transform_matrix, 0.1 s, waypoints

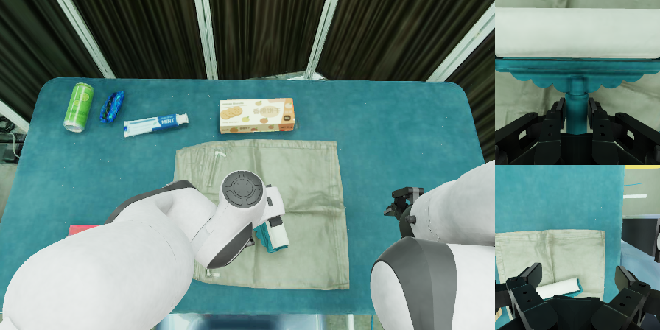R 333 -260 322, 1 -1 -100, -100 3 -1, 85. L 394 8 51, 0 1 -100, -95 -31 0, 26. Camera 242 -4 885, 36 1 -93, 5 -100 1
right matrix: -0.027 -1.000 0.014 0.333 -1.000 0.027 -0.013 -0.260 0.013 -0.014 -1.000 0.322; gripper: 0.085
left matrix: 0.306 -0.952 -0.004 0.394 -0.952 -0.306 0.007 0.008 -0.007 0.001 -1.000 0.051; gripper: 0.026

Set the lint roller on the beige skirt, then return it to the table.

left matrix: 0.308 -0.951 0.004 0.406 -0.951 -0.308 -0.012 -0.003 0.013 -0.001 -1.000 0.026; gripper: 0.000
